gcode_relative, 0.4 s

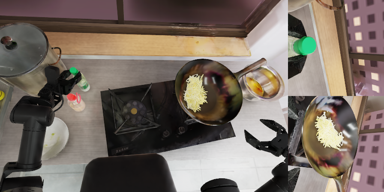R 271 -552 345, 74 38 -56, 47 -88 1, 95. L 579 283 233, 81 -23 -54, -27 -96 0, 34. Camera 142 -9 1076, 33 -8 -94, -3 -100 8

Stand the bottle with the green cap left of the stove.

T2 G91 G1 X0.5 Y0.8 Z-13.0 A0.0 B0.0 C0.0 S19.6
